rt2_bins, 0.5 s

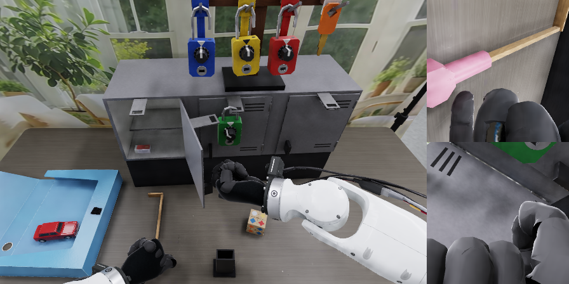R 475 -34 239, 96 16 -21, 16 -99 0, 0, tips -18 -150 191, -13 -144 183, -16 -120 109, -5 -119 103, 9 -115 89. L 327 148 25, 29 27 -92, 72 -69 2, 40, tips -41 148 179, -24 189 178, -9 140 101, 4 137 77, 16 137 66. Camera 78 -9 697, 73 0 -69, 0 -100 0

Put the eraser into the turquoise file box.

0 128 128 128 128 128 128 255 128 128 128 128 128 128 128 128 128 128 128 128 128 128 128 188 142 196 142 121 189 137 128 128 128 128 128 128 128 128 128 128 128 128 128 128 128
